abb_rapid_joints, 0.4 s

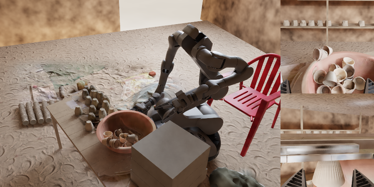R joints -52 -30 -60 -56 -155 -60 14, 457 -70 25, 89 46 0, -46 89 0, 77. L joints 127 -3 -8 -163 -6 16 -6, 346 249 259, 94 -2 -34, -1 -100 2, 119. Camera 912 1414 1310, -29 -77 -56, -94 35 0
T_ROB_R: MoveAbsJ [-52.2,-29.8,-59.6,-55.7,-154.9,-59.6,13.8], vmax, fine, tool0;
T_ROB_R: g_MoveTo 76.8;
T_ROB_L: MoveAbsJ [126.9,-3.0,-7.6,-163.0,-6.2,16.1,-5.6], vmax, fine, tool0;
T_ROB_L: g_MoveTo 119.0;

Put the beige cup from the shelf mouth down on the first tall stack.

T_ROB_R: MoveAbsJ [-49.9,-26.8,-59.7,-51.5,-153.6,-60.0,11.8], vmax, fine, tool0;
T_ROB_R: g_MoveTo 78.4;
T_ROB_L: g_MoveTo 118.8;
